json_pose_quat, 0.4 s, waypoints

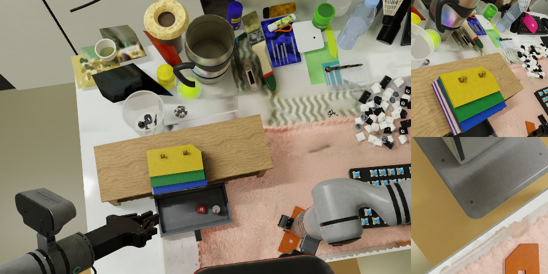R 167 -161 13, 0 0 -100, 53 85 0, 34. L 213 121 195, 31 -70 -64, -47 -70 54, 11. Camera 126 36 989, 27 -4 -96, -14 -99 0
{"right": {"position": [0.167, -0.161, 0.013], "rotation": [0.001, 0.278, 0.961, 0.000], "gripper": 0.034}, "left": {"position": [0.213, 0.121, 0.195], "rotation": [0.349, 0.890, -0.170, 0.240], "gripper": 0.011}}

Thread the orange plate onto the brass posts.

{"right": {"position": [0.167, -0.160, 0.042], "rotation": [0.000, 0.262, 0.965, 0.001], "gripper": 0.000}, "left": {"rotation": [0.350, 0.889, -0.171, 0.239], "gripper": 0.010}}
